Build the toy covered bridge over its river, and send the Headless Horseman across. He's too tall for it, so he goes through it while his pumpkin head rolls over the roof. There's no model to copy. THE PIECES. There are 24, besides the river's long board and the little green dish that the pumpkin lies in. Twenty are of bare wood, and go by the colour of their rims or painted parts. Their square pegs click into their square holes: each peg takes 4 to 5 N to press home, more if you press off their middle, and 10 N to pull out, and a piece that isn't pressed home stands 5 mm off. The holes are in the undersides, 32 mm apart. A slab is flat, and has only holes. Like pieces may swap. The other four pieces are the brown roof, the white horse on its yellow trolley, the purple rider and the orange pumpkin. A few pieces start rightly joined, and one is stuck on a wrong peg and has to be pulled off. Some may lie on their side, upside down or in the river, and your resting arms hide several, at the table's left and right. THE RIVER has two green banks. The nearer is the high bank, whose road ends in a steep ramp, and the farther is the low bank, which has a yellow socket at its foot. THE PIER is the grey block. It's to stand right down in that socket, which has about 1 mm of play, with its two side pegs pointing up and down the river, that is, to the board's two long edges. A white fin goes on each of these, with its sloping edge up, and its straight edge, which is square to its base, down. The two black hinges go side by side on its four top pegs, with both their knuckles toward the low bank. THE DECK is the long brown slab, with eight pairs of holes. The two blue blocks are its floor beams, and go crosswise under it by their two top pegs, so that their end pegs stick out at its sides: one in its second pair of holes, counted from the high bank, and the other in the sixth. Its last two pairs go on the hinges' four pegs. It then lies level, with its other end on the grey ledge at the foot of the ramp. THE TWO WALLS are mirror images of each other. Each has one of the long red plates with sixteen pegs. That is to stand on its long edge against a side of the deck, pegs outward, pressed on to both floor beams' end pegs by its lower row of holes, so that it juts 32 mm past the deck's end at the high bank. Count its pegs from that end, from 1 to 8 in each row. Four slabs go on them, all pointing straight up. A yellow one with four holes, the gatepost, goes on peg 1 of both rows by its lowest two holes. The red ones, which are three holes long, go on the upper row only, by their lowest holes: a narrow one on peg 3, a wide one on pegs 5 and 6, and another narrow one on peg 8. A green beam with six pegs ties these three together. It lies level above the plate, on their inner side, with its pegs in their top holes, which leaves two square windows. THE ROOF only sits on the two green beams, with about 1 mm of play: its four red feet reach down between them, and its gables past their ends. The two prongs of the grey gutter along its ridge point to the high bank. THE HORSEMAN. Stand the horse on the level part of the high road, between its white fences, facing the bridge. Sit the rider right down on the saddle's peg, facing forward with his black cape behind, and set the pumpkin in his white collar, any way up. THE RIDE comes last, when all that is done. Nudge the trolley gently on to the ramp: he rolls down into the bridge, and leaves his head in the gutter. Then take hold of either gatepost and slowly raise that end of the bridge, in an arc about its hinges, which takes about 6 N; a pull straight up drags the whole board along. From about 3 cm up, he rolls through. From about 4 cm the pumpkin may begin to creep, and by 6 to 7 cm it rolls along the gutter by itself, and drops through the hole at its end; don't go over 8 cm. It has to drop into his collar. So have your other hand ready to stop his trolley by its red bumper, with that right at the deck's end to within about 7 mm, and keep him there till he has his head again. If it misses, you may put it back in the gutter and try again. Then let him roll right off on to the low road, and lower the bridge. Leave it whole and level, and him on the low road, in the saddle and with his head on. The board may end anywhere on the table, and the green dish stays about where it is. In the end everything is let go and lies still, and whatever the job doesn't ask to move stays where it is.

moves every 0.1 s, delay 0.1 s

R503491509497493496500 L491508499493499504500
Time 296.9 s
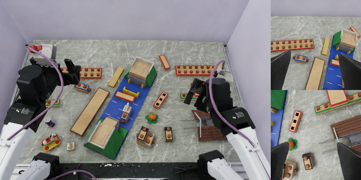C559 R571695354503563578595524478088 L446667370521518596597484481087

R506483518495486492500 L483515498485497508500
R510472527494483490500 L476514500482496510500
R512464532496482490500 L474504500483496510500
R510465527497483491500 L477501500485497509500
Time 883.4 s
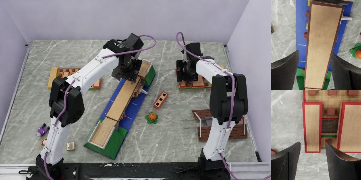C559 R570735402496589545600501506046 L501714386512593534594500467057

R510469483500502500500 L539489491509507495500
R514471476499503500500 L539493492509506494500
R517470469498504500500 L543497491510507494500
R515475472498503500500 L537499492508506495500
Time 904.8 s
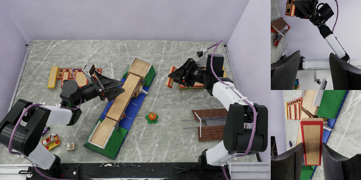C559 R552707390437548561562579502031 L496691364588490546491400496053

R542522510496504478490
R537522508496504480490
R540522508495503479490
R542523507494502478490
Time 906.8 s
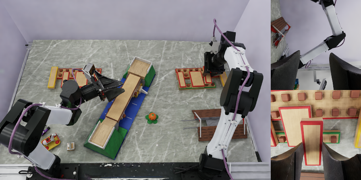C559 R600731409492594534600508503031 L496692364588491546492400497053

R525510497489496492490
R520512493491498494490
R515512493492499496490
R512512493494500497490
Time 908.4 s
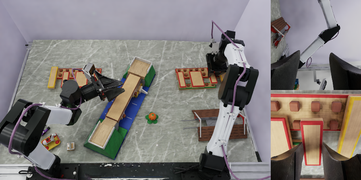C559 R608738413498596526600501507031 L496692364588491546491400497053

R502501497
R500501497
R499501498
hold
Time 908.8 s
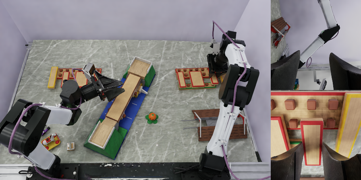C559 R609738412498597525600500506031 L496692364588491546491400497053

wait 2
R500501500
R500503501501500500490
R500503501
R500503501
R500503501
R500503501
R500503501
R500503501
R500503500
R500502500
hold
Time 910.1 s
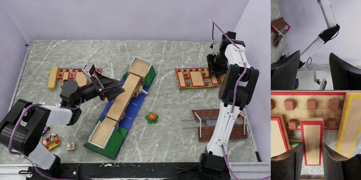C559 R609740412498597525600500506031 L496692364588491546491400497053

R500498501
R500498501
hold
hold
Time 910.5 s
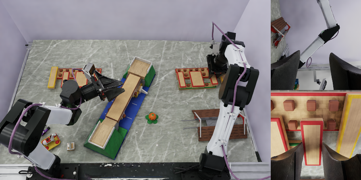C559 R609740412498597525600500506031 L496692364588491546491400497053

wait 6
R500500500
R500501500
R500502500
R500502501
R500502502
R500502501
hold
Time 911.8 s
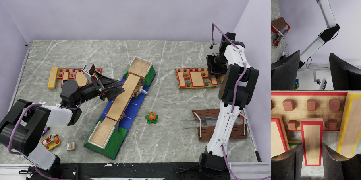C559 R609740412498597525600500506031 L496692364588491546491400497053

hold
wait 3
R499507496498500501490
R498516494496500501490
R496523492494500501490
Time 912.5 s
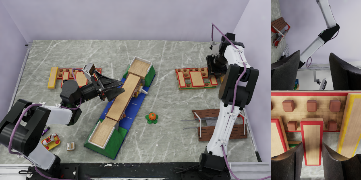C559 R609741412498597526600500506031 L496692364588491546491400497053

R496525491493500501490
R496530490492500502490
R495535488491500502490
R495539487490500502490
R494542486489500502490
R494545485489500503490
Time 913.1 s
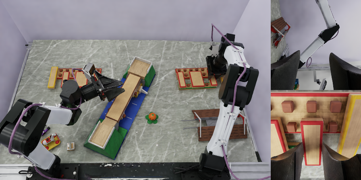C559 R609742412498597525600500506031 L496692364588491546491400497053

R493548483488499503490
R493545483488499503490
R493545483488500503490
R494544483488500503490
R494544483488500503490
R493544483488500503490
R493545483488500503490
R493545483488500503490
R494546483488499503490
R494546483488499503490
R494546483488500503490
R494547483488500503490
R494547483488500503490
R494547483488500503490
R494547483488500503490
R493548483488500503490
R494548483488500503490
R494548483488500503490
R500500500500500500490
hold
R500501499
R500502499
R499502499
hold
hold
R500502499
R500502499
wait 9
R500501499499500500516
R499501500500500500516
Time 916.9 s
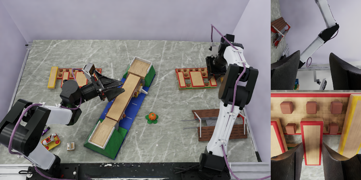C559 R609743412498597525600500506031 L496692364588491546491400497053

R499501499499500500515
R500501500
hold
hold
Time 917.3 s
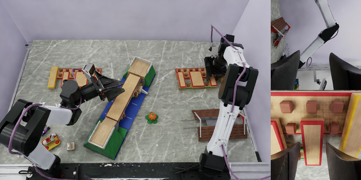C559 R609744411498597524600500506046 L496692364588491546491400496053

hold
R499487496499500501500
R499474491498500501500
R494458495502500503500
R489445501507499504500
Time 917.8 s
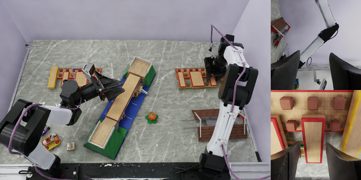C559 R608742409497598521600501506046 L496692364588491546491400496053

R475439506515498509500
R461433511522496513500
R451438509526494517500
R447448507526492519500
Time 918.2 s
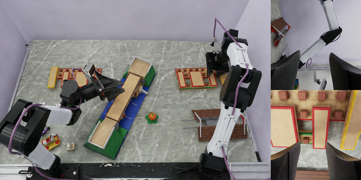C559 R603728409490594532599508508046 L496692364588491546491400496053

R454464509521493516500
R453470510521491517460
R451472510522490518460
R460474507519491515467
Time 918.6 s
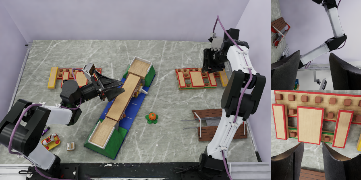C559 R592724408475587543597520515004 L496692364588491546491400496053

R456469509521490516500
R453466511524489518500
R445470506524486520500
R440471504525484521500
